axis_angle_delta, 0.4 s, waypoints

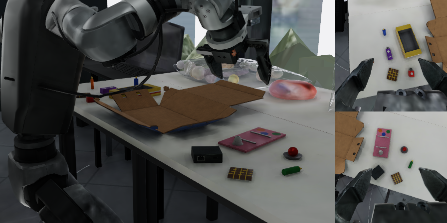R 221 -354 176, 58 19 -79, 31 -95 0, 86. L 246 329 151, 65 -12 -75, -19 -98 -1, 86. Camera -313 -909 326, 54 80 -27, 83 -56 0

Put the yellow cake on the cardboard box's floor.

right position: 0.0 0.0 0.0
left position: 6.5 -8.8 -10.0; rotation: -0.03 -0.07 1.00 16.4
